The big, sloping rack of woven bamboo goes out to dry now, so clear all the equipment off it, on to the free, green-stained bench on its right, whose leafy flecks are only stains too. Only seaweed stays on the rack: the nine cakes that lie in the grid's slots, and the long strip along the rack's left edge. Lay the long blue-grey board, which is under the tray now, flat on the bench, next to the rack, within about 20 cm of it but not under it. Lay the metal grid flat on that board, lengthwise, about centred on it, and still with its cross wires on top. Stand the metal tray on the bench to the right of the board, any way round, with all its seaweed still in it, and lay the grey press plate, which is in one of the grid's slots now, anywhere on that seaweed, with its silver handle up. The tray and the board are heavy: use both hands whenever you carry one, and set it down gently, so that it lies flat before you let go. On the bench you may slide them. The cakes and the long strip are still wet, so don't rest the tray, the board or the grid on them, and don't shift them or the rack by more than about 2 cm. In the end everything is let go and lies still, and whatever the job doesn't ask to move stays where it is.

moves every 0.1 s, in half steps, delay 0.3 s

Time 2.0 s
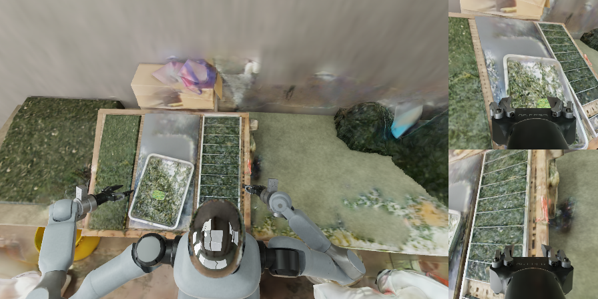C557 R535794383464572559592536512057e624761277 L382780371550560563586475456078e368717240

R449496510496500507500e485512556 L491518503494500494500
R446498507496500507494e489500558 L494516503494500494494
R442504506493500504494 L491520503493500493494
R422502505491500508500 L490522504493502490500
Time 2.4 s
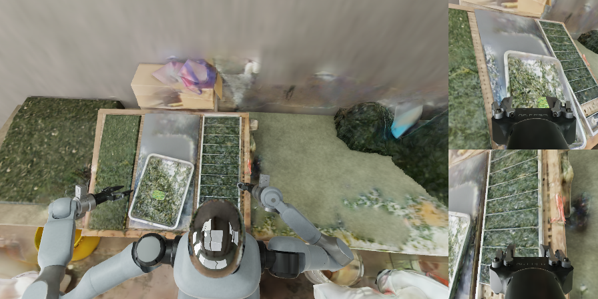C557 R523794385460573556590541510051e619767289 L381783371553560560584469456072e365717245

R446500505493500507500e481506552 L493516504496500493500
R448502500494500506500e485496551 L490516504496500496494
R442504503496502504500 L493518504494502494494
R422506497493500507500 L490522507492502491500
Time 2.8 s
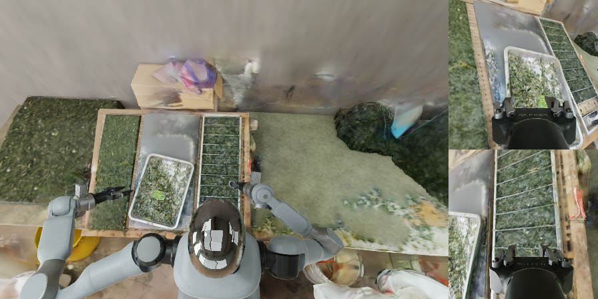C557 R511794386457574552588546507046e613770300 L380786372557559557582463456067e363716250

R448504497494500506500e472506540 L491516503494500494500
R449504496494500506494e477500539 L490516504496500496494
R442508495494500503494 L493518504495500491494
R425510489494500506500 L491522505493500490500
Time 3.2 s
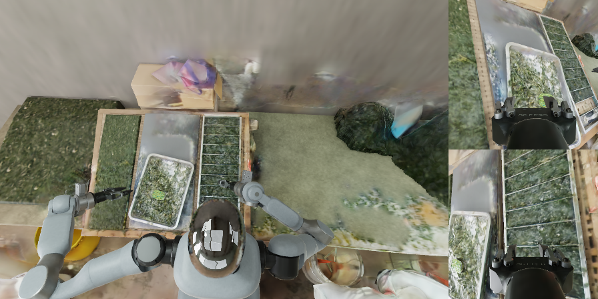C557 R499795386455574550586550505046e607773309 L379790373561559554580457457062e361716255

R448504492 L491516503496500496500
R451508489496500504500 L490516504496500496494
R441510487494500503500e460508533 L491518505495502491494
R425512483493500504500e450510537 L490522504492502491500
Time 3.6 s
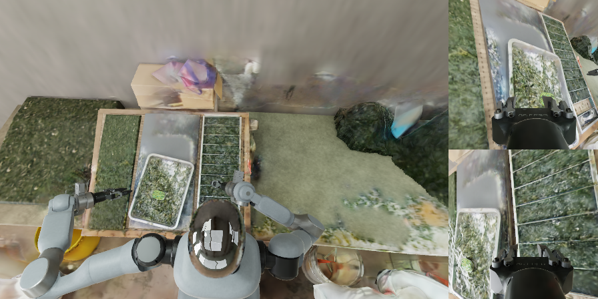C557 R488796385452574547585553502041e599775316 L377793373564557551577452458057e359715260

R451506489 L489516503496500496500
R451508486497500503500 L490516504496500496494
R441510485496500504500 L491518503493500493494
R431512477494500506500e454506527 L491520505493500493500
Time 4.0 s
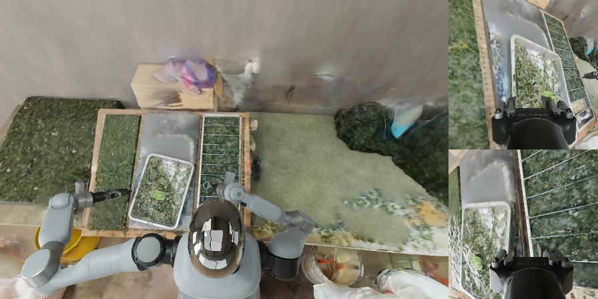C557 R476798382450574545583556500041e591778321 L376796374567556548574446459051e357715266

R452512485e474494528 L490516504496500496500
R462508489 L491514503496500496494
R463506491499500501500 L494512503497500494494
R463506488 L493512501496502496500
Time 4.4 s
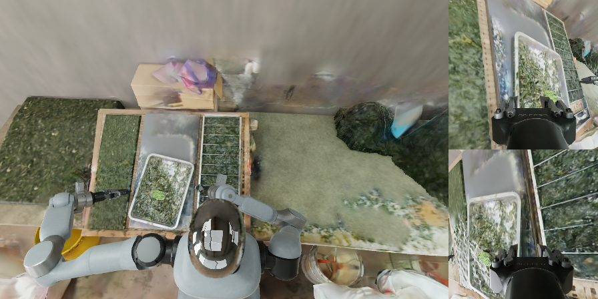C557 R465799379448574543581558498041e583780324 L375799375570555546571441461046e356714272

R472506491497500500500e488486525 L493510501
R478508491e497480528 L494508503
R482504498500498500500 L496508498497500497500
R485504495 L497506500
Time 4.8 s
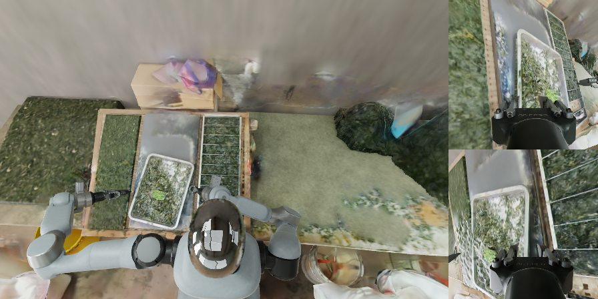C557 R458800377448574542581559497041e579780327 L374801375572553544569438462041e355714278

R487502495 L497506500
R489502497499500501500e504478524 L499506499
R490502498e506474530 L499504499
R493502501 L497504500499500499500
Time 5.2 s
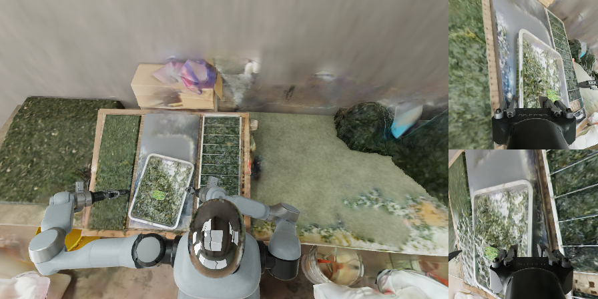C557 R455801376447574541581559497041e577777331 L374802376573553544568437463041e355713281

R493504498 L499504501
R494502497 L499504499
Re505488511
Re505488511
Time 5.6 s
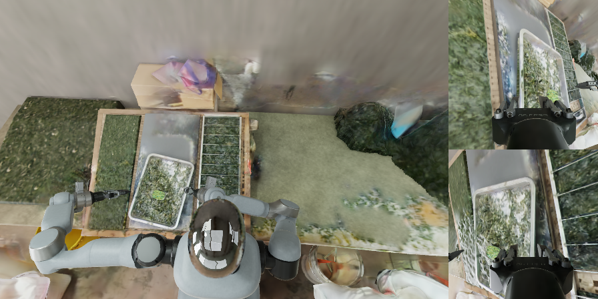C557 R453801375447574541580559497041e577775335 L374803376573552544568436463041e355713282

hold
R503504500
hold
hold
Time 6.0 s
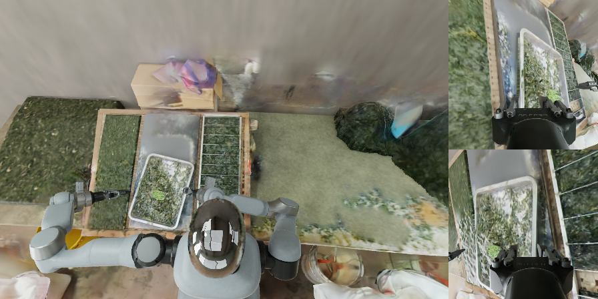C557 R452801375447574541580560497041e577774336 L374803376573552543568436463041e355713282

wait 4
R489524503 L513518510
R482544504 L524534519
R482552498 L529536516
R489532497 L518522507
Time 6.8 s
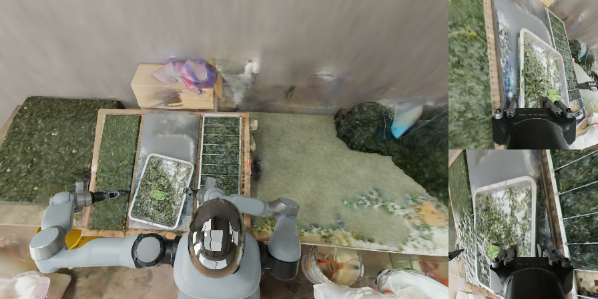C557 R452802375447574541580560497041e577774336 L374803376573552544568436463041e355713283

R489524497499500501500 L514518506
R486522500e496498504 L513518510
R487526498e496496507 L514518509
R492518500 L510516507
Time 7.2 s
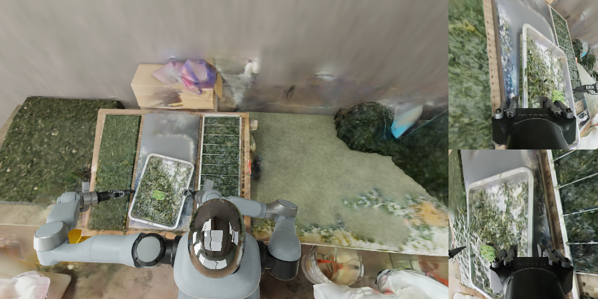C557 R449809376447574541580559497041e576775334 L378809379573552544568436463041e355712288

R494510500 L507510504
R493508498 L507508504
R493508498 L506508506
R492510497 L507508504
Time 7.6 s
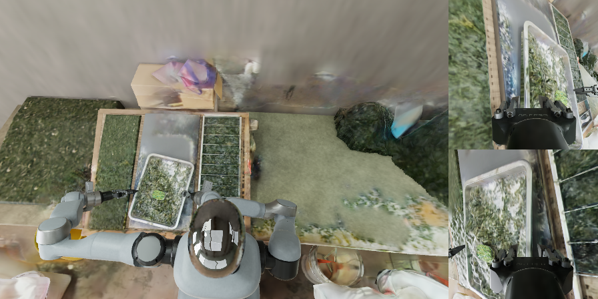C557 R448814376447574541580560496041e576775335 L380812380573552543567436463041e355712292

R493510498 L507508504
R492510497 L506510506
R494508497 L506508506
R494504497499500501460 L503504503499500501460
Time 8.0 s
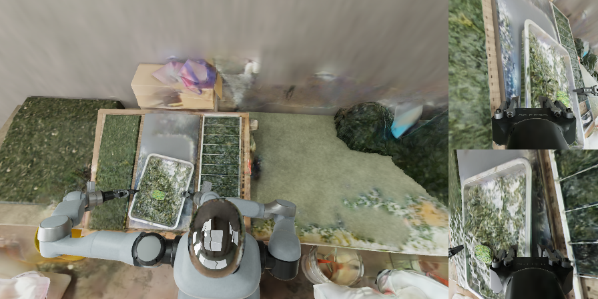C557 R447815376447574541580560497041e575775335 L381813381573552543567436463041e356712294

R496502498499500501460e498494507 L500502500499500501460
R497500497499500501469e498494507 L501498501499500499471
R499498499500500500487 L497500506500498500488
R497498500500500500487 L497500506500498500489
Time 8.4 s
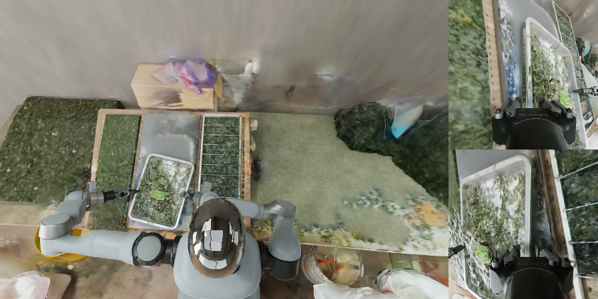C557 R446817376447574541580560496022e575776334 L382814381573553543567436463022e356712296

R497498500500500500487 L498500504500498500489
L498500504
L498500504
hold
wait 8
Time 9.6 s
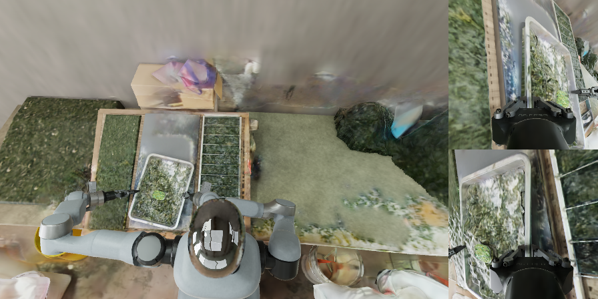C557 R446817376447574541580560496013e575775335 L382815381574553542567435463012e356712295

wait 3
R500488500 L499488501
R500476497 L499476501
R501462501 L501462504
R504452510 L504450513
R508440526 L506438527
R509434533 L509432536
R506454527 L508452528
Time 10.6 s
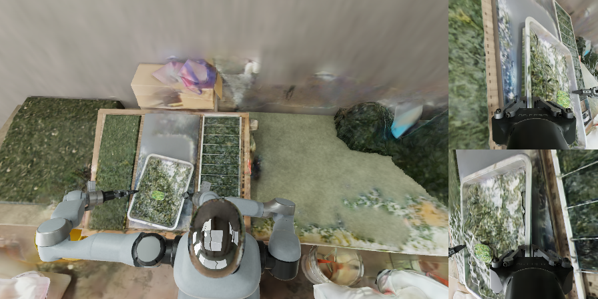C557 R446814375447575539580559495013e574774337 L382811380573554542568435465012e355712290

R503478514 L504474516
R501494501 L501490501
R501494501 L500492503
R503494503 L501490504
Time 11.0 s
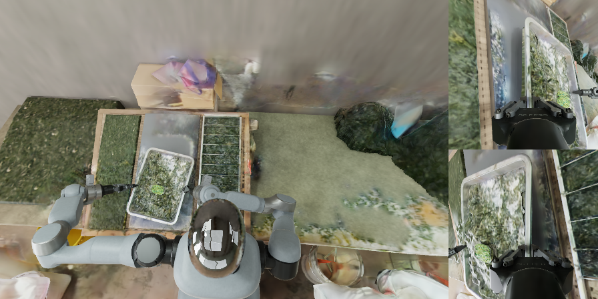C557 R447805379447575540580560496013e574771340 L383803384573554542568436465012e355713286

R503494503 L501490504
R503496503 L501492504
L500494503
L500494503
L500496503
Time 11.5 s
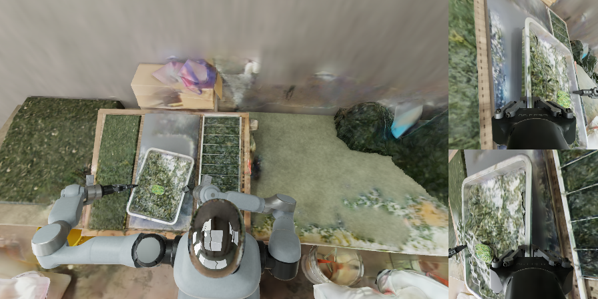C557 R447805379447574540580560496013e574771340 L383803384573554542568436465012e355713285

hold
hold
hold
R521488516 L522486517
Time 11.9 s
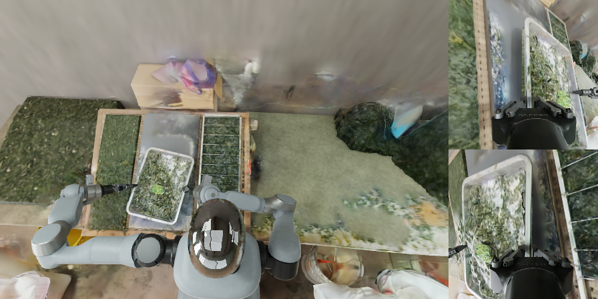C557 R447804379446574540580560496013e575771340 L383802385573553543568436464012e355713285

R545474532 L545472532
R539476529 L539474529
R539478526 L540476525
R550480527e547472502 L549482525
R563472537e555468500 L564472535
R542480526 L543478525
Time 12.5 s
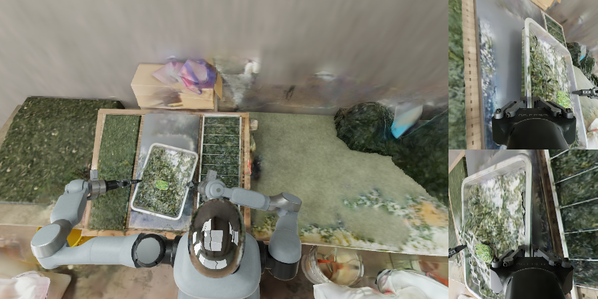C557 R454800384446574540580560496013e580768340 L390798389573553543568436464012e355713285

R545486521 L546486517
R559488518 L558490514
R573484524501498499490 L573486519
R549488519 L551488512
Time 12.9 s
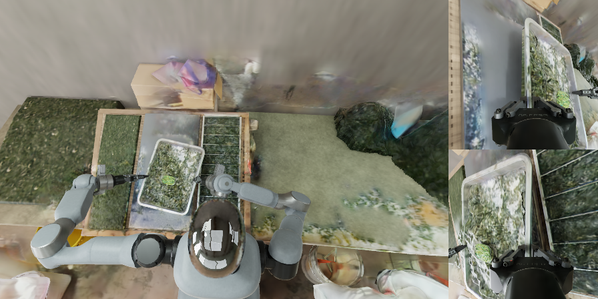C557 R463796389446574540580560496013e589764339 L399794395573553543568436464012e355714285

R552494514 L552494508500500500490
R563496511 L562500507
R577496514 L578498506501498499490
R554500510499500499490 L554500501
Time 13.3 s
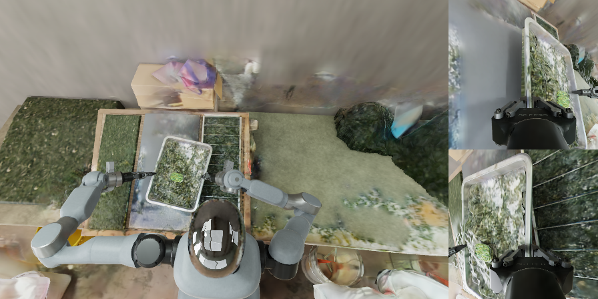C557 R474794393446574540580560498013e598760336 L410792398573553543568435464012e355714286

R554500510e530498468 L554500501
R563500511499498499490e538494461 L562502504
R576498513 L578500506501500501490
R554500510 L554502501
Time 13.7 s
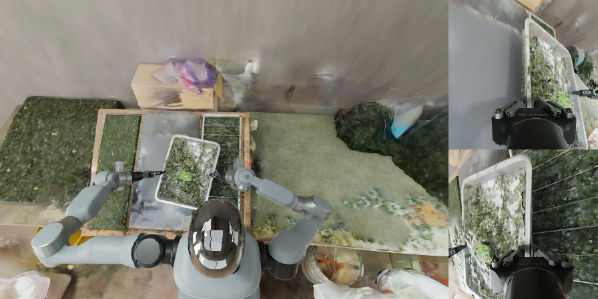C557 R486793395446574540580559498013e608756330 L422791399573552545568435465012e355713286

R554500510500500500490 L554502498500500500490
R565500510500498500490 L565504501
R579500513 L579502502500500500490
R555502511 L554502498
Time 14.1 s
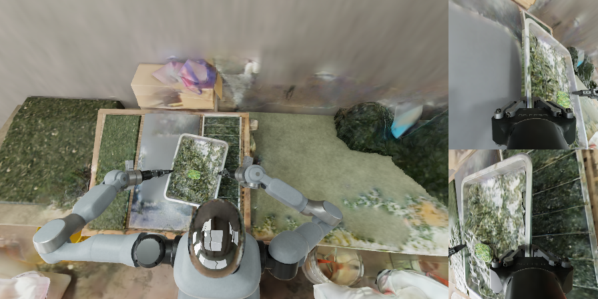C557 R498792397446574539581559499013e615754323 L433790401572552546568435466012e355713289

R554502510499500499490 L555504497500500500490
R565500510 L565504501
R579500513499500499490 L579502502500500500490
R554502510 L555502497
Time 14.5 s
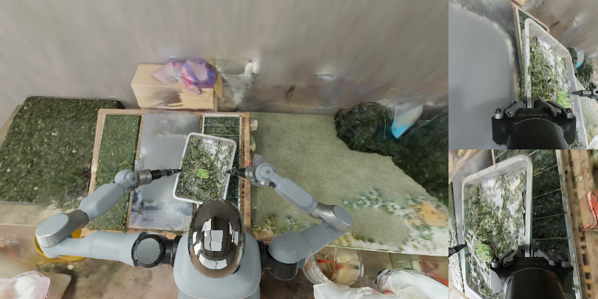C557 R509791399446575539581559501013e622749316 L445790402572551547568435466012e356712294

R555502508 L555504494500500500490
R565500507500498500490e529458469 L565504496
R580500509e532450464 L581502497500500500490
R556502507 L557502496
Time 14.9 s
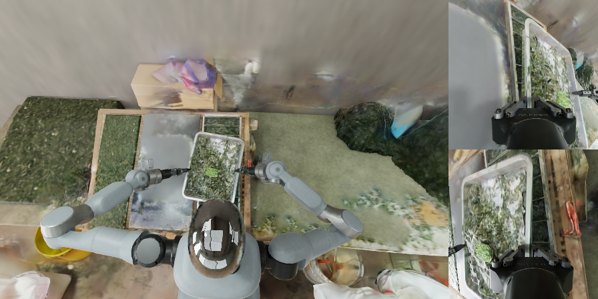C557 R521791401446575538581558501013e627744310 L457790403572551547568435467012e357710301

R556504507 L555502494
R565502507 L565502496500498500490
R581502506499500499490e525434474 L581500495
R555502505e519436488 L555500494
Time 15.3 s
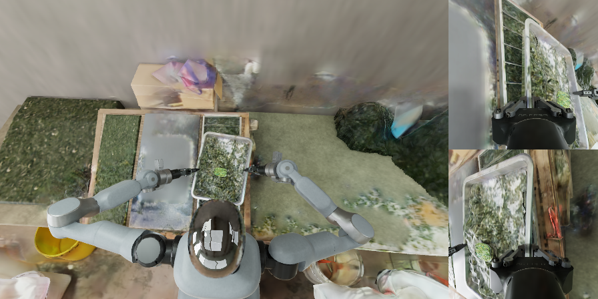C557 R533791402445575537581558503013e632736304 L469790404571551548569434468013e359709310

R558502503 L557500493
R566502503 L565502493
R582502502496500498490e512398486 L581500489
R559500504e506426494 L557498490501500499490
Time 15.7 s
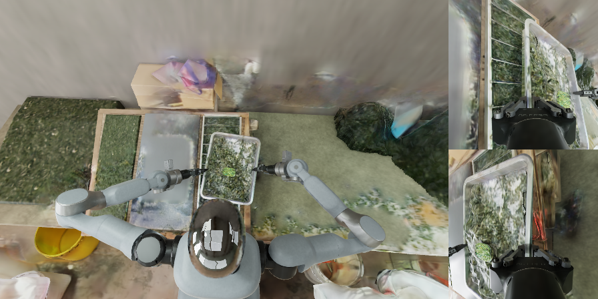C557 R545791403445575537582558503013e636726300 L481791404571552549569434470013e362708319

R562500501 L558498489
R571502499 L571500487e538490560
R582502499 L581500486500502500490e549486572
R558502500 L555498488
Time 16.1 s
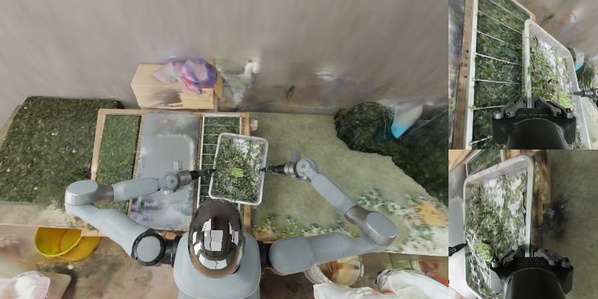C557 R557791402445576535582558503013e638711298 L492792403570552549569434471013e367708329

R557502498 L554500487
R565504496499500499490e491444503 L564504486
R581504495e489440505 L578504483499502499490
R558502497 L555500486e544490543
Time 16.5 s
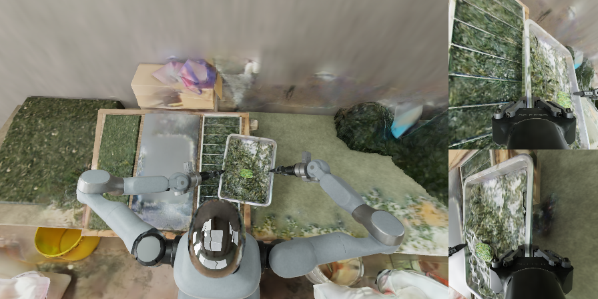C557 R569792401445576535582558503013e638701295 L505792402570552549569434471013e375707340

R558504497499502499490 L555500486e549488545
R565506493e494474503 L564502483
R577508487496502501490e491468505 L574506479500502500490
R555504494 L551502484
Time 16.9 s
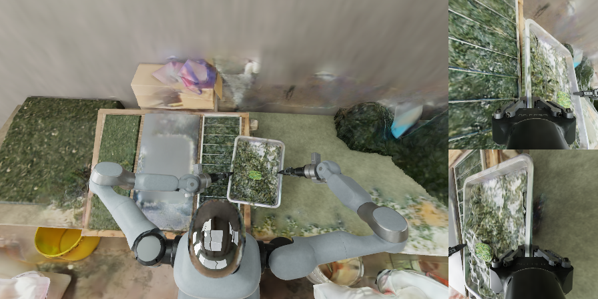C557 R581793399446577534582557503013e636693295 L517793400570552548569433473013e384708350

R557502493 L554502484e553494535
R565504487 L563504482500502500490e567494541
R577510482497504500490e494484503 L574506476
R553506491e488474517 L550502483
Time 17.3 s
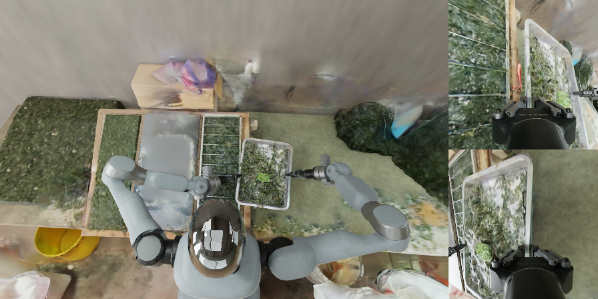C557 R593794397445577533582557502013e635689295 L528794397570553548569433473013e394708358

R555504491 L553502483500502500490
R565504487499500501490 L561504480
R577510482e493490518 L576506475499502499490
R555508488e488480525 L551504481
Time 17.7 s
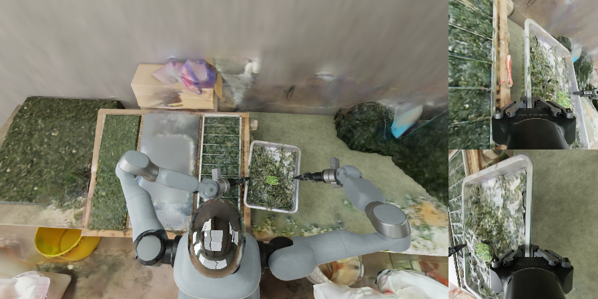C557 R604796393445578532582557501013e635687295 L540796394570554547569433473013e406709365

R555510486497502497490 L551504481
R565510484497502500490 L561508480500502500490
R577516479 L574512473
R554512487497504500490 L550506483500502500490
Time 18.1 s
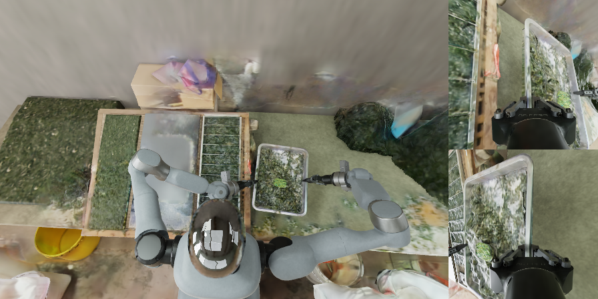C557 R615798390445577531581558500013e634686298 L551798390570555546569433475013e417712369

R550520485496504498490e495508527 L546514481497502500490
R557528481494502500490e494516537 L556524477494502500490
R568536476493500501490 L566532470494502500490
R547524485 L543520481
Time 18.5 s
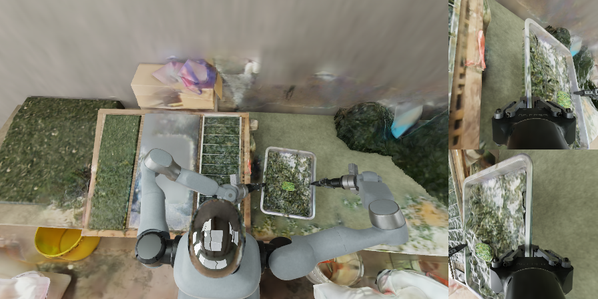C557 R626801386445578529581558498013e634688300 L562800387570556545570433476013e428716371

R531536489494502500490 L529530484496500498490e521540496
R527552488492502500490 L526546481492500500490e519550493
R532568475487500498490 L527560474490502501490
R524544485492500500490 L519536482
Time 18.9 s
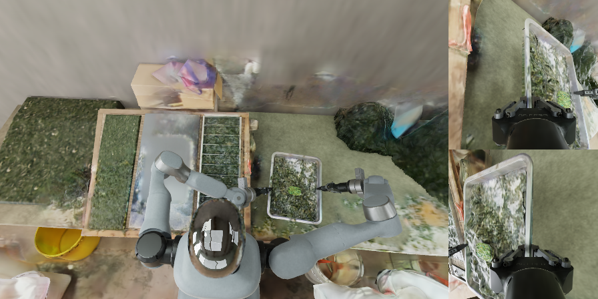C557 R635807381444578526580559496013e633692307 L571806382570558542570432478013e437722372

R513544490492500500490 L509538486494502500490
R507558490492500500490 L505552485492502500490
R505562485492500500490 L500558480491502503490
R505554485492500500490 L502550482494502503490
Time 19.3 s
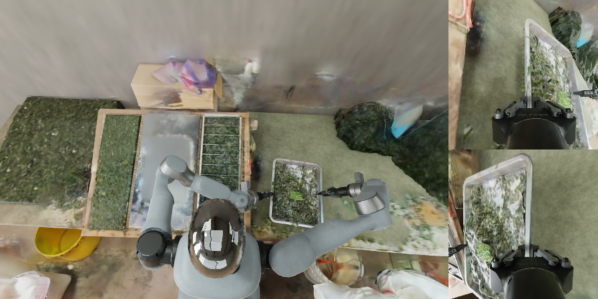C557 R639817377443580521580559491013e632700314 L575816379569562538571431483013e440729371

R504546490492500500490 L502544484494502500490
R504532496 L502532490
R504528499 L500526494500502500490
R506526500497500500490 L502524493
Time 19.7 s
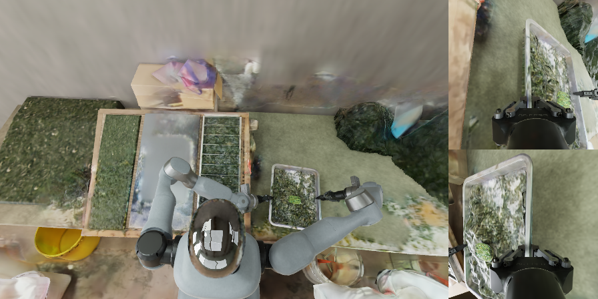C557 R639828374443580516580559488013e630708319 L575826376569565534571431488013e444731370

R504520499e488524520 L500518494
R504516502 L502516496
R506514500 L503516494500502500490
R506512500 L503512494
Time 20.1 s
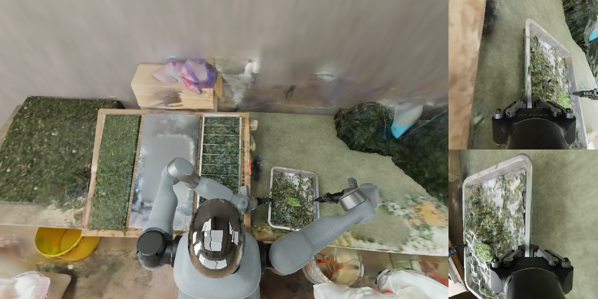C557 R639834374442580514579559486013e628713322 L575831375568565533571431489012e447731370

R504510502 L502508496
R503510503 L500510497
R504508502 L502510496
R504508502 L502510496
